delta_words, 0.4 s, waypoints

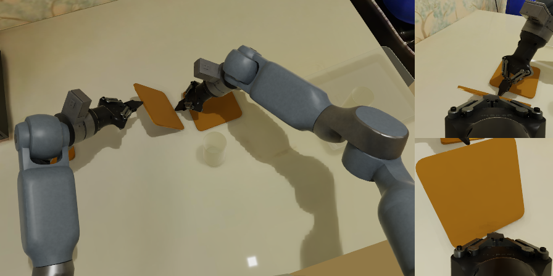R -93 968 497, -61 79 0, -1 -1 100, 0. L -179 845 452, 53 61 59, 74 1 -68, 0. Camera 976, 0 92 38, 100 0 0

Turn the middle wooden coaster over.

R left 1 down 3 near 4 ccw 1 L right 38 up 10 away 16 tipnear 1 cw 1
